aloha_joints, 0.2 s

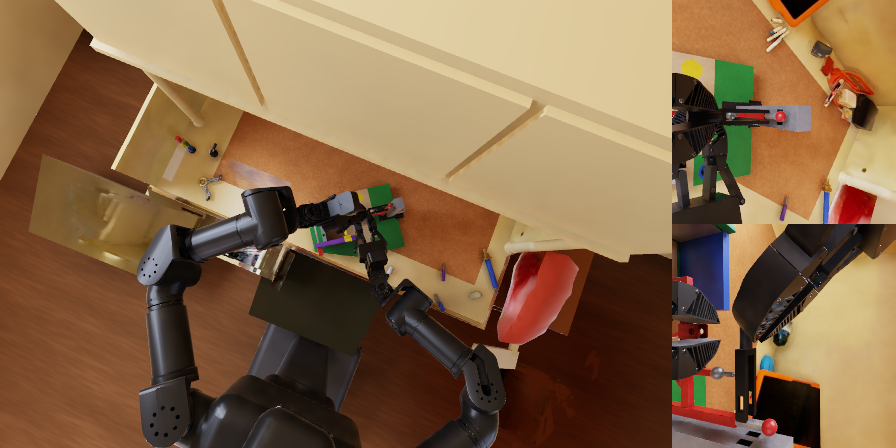R joints 98 -143 -67 -102 -81 -14 -32, 577 22 124, 80 55 -26, 57 -82 0, 14. L joints -81 38 -65 -95 77 63 -4, 573 30 184, 39 -57 -72, -82 -58 1, 10. Camera 413 46 1126, 11 4 -99, 38 -93 0
[-1.412, 0.667, -1.138, -1.650, 1.335, 1.105, -0.077, 0.10, 1.708, -2.492, -1.174, -1.788, -1.422, -0.247, -0.567, 0.15]

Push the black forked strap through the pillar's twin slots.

[-1.418, 0.658, -1.140, -1.639, 1.331, 1.106, -0.081, 0.00, 1.708, -2.492, -1.174, -1.788, -1.422, -0.247, -0.567, 0.00]
